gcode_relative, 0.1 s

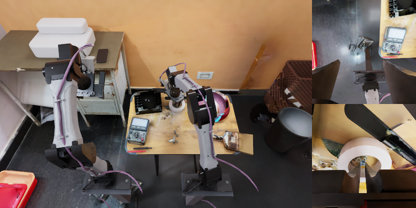R 424 -109 19, 14 5 -99, 59 -80 4, 9. L 273 269 312, 48 -1 -88, -3 -100 -1, 87. Camera -178 -24 905, 57 4 -82, 2 -100 -3

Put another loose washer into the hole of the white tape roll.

T1 G91 G1 X-0.4 Y0.0 Z0.2 A0.0 B0.0 C0.0 S0.0
